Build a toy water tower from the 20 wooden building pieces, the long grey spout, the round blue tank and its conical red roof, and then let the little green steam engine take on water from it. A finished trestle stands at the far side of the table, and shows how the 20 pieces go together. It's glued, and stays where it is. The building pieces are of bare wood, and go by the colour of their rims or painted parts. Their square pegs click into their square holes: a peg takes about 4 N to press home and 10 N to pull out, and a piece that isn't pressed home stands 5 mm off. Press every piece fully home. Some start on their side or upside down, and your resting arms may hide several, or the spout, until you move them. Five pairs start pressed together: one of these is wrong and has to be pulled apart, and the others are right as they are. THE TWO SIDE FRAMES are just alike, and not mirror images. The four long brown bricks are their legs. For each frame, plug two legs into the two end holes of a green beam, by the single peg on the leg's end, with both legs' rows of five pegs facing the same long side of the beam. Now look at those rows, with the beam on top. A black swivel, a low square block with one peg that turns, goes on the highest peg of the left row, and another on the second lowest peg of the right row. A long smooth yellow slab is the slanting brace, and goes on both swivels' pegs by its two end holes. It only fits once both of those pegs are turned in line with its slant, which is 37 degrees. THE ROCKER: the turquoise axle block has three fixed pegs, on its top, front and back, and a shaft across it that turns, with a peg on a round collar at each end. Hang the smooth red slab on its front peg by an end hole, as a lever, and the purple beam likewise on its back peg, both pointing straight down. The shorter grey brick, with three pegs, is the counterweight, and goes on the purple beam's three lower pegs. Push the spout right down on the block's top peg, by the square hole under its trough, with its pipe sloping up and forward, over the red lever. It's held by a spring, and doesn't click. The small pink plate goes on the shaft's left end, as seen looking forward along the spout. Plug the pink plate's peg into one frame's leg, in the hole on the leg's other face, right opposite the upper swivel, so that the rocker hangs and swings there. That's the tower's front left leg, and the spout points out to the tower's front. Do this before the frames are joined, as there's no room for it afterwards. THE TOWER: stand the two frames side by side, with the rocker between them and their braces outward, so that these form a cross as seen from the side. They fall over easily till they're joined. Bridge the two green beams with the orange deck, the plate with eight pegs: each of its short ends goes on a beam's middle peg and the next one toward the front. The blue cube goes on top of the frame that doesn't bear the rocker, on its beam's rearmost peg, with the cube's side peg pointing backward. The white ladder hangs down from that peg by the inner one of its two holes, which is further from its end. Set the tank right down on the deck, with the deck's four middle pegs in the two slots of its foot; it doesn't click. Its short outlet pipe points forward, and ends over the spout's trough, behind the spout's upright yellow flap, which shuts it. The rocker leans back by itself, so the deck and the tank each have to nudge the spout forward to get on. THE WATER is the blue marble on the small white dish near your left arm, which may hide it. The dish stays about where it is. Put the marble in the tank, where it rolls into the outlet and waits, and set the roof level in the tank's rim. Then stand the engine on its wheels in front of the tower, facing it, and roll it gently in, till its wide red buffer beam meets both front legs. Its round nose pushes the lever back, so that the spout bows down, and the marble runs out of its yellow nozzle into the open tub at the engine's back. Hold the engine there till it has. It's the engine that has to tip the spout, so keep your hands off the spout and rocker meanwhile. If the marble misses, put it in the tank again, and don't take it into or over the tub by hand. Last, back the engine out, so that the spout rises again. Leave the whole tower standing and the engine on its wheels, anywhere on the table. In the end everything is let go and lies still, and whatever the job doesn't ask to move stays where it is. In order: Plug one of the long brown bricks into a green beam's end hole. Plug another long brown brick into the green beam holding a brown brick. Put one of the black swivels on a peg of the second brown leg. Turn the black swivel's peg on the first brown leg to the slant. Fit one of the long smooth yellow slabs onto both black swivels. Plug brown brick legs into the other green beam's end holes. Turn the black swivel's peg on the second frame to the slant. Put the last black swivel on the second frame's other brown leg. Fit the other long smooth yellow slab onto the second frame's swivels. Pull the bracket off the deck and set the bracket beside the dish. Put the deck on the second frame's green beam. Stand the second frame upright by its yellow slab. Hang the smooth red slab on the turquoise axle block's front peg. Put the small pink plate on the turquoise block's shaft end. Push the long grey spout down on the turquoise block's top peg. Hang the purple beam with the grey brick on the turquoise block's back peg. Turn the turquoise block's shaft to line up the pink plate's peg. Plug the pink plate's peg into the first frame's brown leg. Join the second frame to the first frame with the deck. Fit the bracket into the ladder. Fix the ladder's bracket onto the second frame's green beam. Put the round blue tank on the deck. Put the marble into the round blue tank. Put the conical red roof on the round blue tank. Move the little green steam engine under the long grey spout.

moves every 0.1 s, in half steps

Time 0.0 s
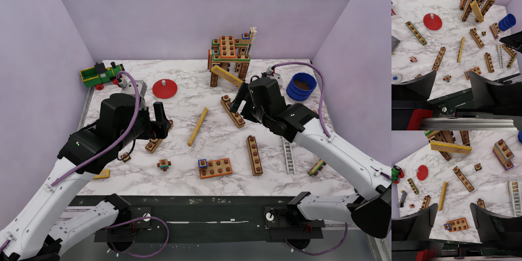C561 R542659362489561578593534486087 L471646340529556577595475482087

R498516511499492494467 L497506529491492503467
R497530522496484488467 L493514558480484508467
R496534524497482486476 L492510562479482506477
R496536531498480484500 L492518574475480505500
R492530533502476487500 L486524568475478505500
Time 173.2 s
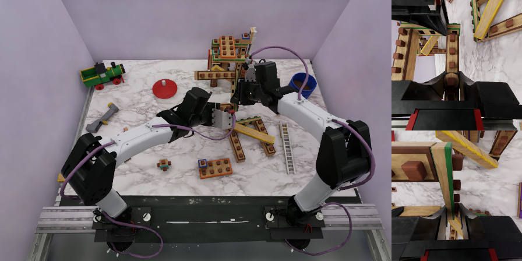C561 R540679387458565563591529531027 L514674370557558559502570429031

R498486496504498498490 L500500500
R495490497
R493498496
R490502493
R488504492
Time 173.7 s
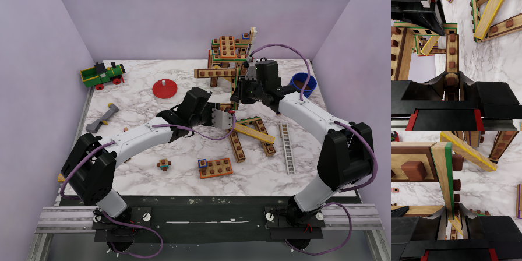C561 R539677387457563564590529532027 L514674370557558559502570429031

R490504493
R494504494
R498506496
R499506497
R499506497
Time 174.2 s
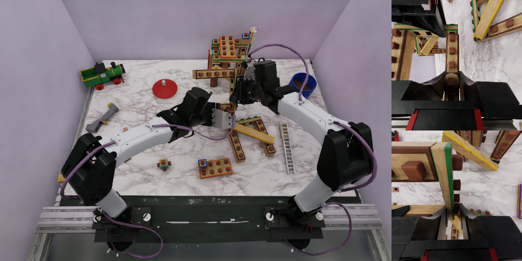C561 R538677387457564564590528533027 L514674370557558559502570429031

R499504497
R498504499
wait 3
R484500492498496506490 L518484498503506492490
R469498485496492509490 L534468496507510486490
R469502485494492508490 L535464497508510484490
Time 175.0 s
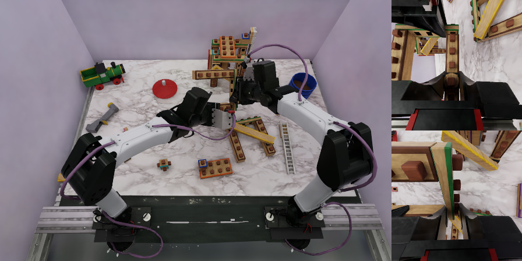C561 R538677386458564564591527532027 L514674370557558559502570429031

R472504484494490508490 L537460498509510482490
R474508485494492508490 L538456501509510482490
R480512487493494507490 L540452500511512481490
R481514485493494507490 L542448502512512479490
R481514485493494507490 L545444501513512477490
R482510488493494507490 L537454503509510482490
R483508489494494508490 L529462503508508484490
R485504490494494508490 L525470502506508487490
R484502492494494508490 L522474503506506487490
R484500492496494509490 L519478503504506491490
R484498494496494509490 L518484502503506492490
R484496494498494511490 L514490500502504494490
R484494494498494511490 L512494501501504496490
R483492496498494511490 L510498499
R483492496498494511490 L510496499
R483492496498494511490 L510498499
R483492496498494511490 L510496499
R483492496498494511490 L511498498
R483492496498494511490 L511496498
R483494496499494509490 L510498499
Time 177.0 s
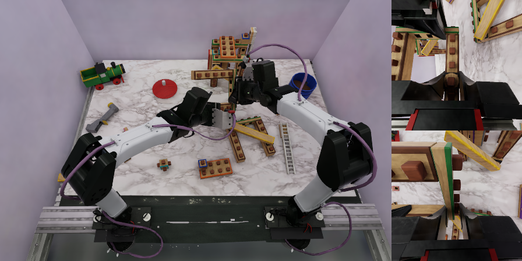C561 R537676386457564563590528533027 L515674370557557559502570429031

R483494496499496509490 L510498499
R483494496500496507490 L510498499
R485494497500496507490 L510498499
R488496497501496506490 L510498499
R489496498 L507498500
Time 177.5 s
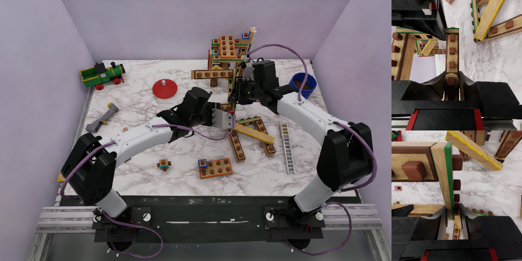C561 R536676386455563563589530534027 L515674370557557559502570429031

R489496498 L507498500
R491496499 L508498498
R492498497 L508500498
R492498497 L508498498
R468486486502492508490 L524496492500510493490
R443474477503488514490 L542492484499516490490
R426464470502488518490 L552488479502520487490
R409454464501486520490 L564484475501524484490
R415454465501486524490 L563484477501524484490
R424456466496484531490 L562484476501524484490
R423456464497478534490 L562484476501524484490
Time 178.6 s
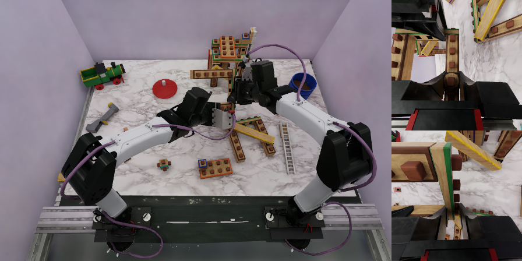C561 R536676386457564564590529532027 L515674371557557559502570429031

R423456464498472535490 L562484476501524484490
R419456463501468532490 L562484476501524484490
R416454461504464527490 L562484476501524484490
R413454461506468523490 L562484476501524484490
R412452463507470519490 L562484476501524484490
R416454464504472522490 L562484476501524484490
R421454464501474527490 L562484476501524484490
R446468476502484518490 L543488483501516488490
R471482486502490508490 L524492492500510493490
R481488489502494504490 L516496494501506496490
R496496495501498498490 L504498498499502497490
R510502499503502492490 L496500499500498500490
R521506502502506489490 L489502502499496502490
R529510503502508487490 L483504503499494504490
R537514505501510484490 L479504503498492506490
R541516508502512482490 L477506502498492506490
R543518507502512482490 L477506502498492506490
R542518506502512482490 L477506502498492506490
R542518506501512481490 L477506502498492506490
R536516504502510482490 L481504499498494506490
R531514504501508484490 L487504498499494504490
R525512502502506487490 L491504496499496504490
R519510501501506488490 L493504496498498503490
R519510501501506488490 L493504496
R519510501502506487490 L493502496
R521510502502506487490 L493504496
R521510502501506488490 L493504496
R521510502501506488490 L493502496
R519510501501506488490 L493502496
R519510501501506488490 L493504496
R519510501502506489490 L493504496
R519510501502506489490 L493502496
R519508501502504489490 L492502497
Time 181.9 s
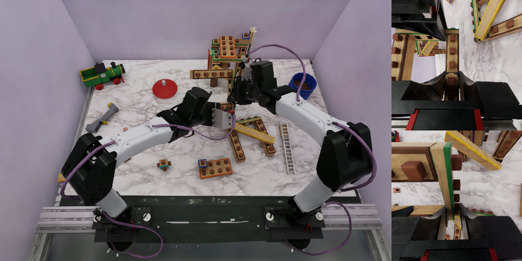C561 R536676386458564565591528531027 L515674371557557559502570429031

R519508501501504491490 L492502497
R517508499500504493490 L492502497
R517508499500502493490 L495502497
R516508498500502493490 L495502497
R516508498499502494490 L494502498
R514508500 L494502498
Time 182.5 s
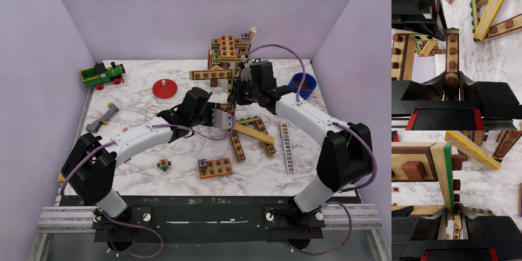C561 R536676385459564564591527532027 L515674370557558558502570429031

R513508502 L494502498
R511508502 L496502499
R509508501 L496502499
R509506501 L497502501
R508506503 L496502502
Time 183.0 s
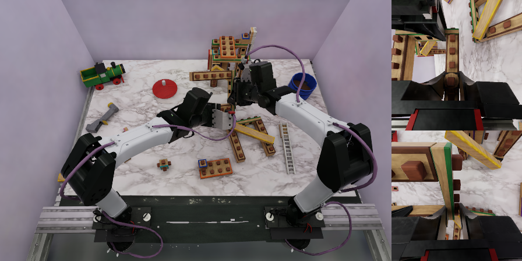C561 R536677385459565564591527532027 L515674370557558558502570428031

R509502504 L496500502
R509502504 L496500502
R508502506 L496500502
R508502506 L496500502
R508502503 L496500502
R508502503501502498519 L496500502
R507502504501502498519 L496500502
R507502504501502498518
L504490505
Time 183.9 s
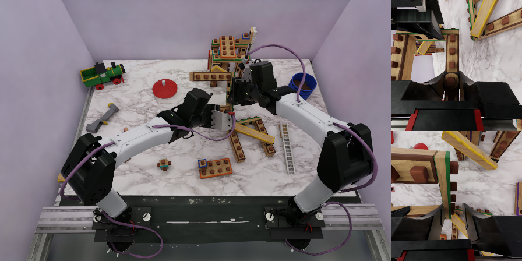C561 R538677385461565565592524532045 L514675369555561557501568427031

R495502497 L506488506505500496490
R497502498 L506490506505500496490
R497502498 L506490506505500496490
R497502498 L506490506505500496490
R497502498 L506490506505500496490
R497502498 L506490506505500496490
R497502498 L506490506505500496490
R497502498 L506490506505500496490
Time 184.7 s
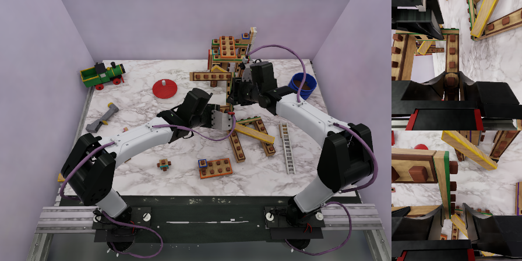C561 R538677386461565565592524531045 L514675369555560557501569427031

R495502497 L506490506
R495504497 L504492505
R495504497 L504494505
R496504495 L505494503
R496506495 L505494503
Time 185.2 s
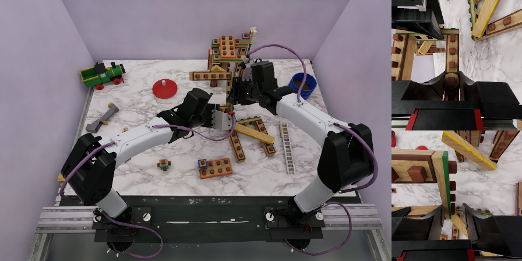C561 R538676386460564566592525531045 L514675369555560558501569428031

R496506495 L503494502
R496506495 L503494502
R496506495 L503494502
R496506495 L504496501
R496504495 L503496499
